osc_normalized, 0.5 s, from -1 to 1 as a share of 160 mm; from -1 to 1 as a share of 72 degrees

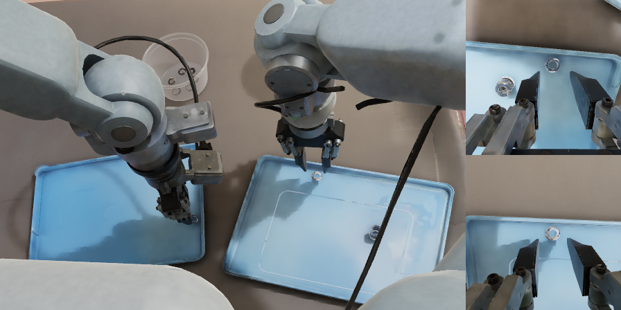R 448 -125 35, 0 0 -100, -9 -100 0, 28. L 369 64 33, 0 0 -100, -96 -26 0, 28. Camera -3 -199 860, 49 21 -85, 11 -98 -18

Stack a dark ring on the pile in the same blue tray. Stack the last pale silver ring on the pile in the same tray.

[-0.009, -0.005, -0.098, 0.000, 0.000, 0.000, 0.43, 0.005, -0.019, -0.100, -0.003, -0.002, 0.002, 0.43]
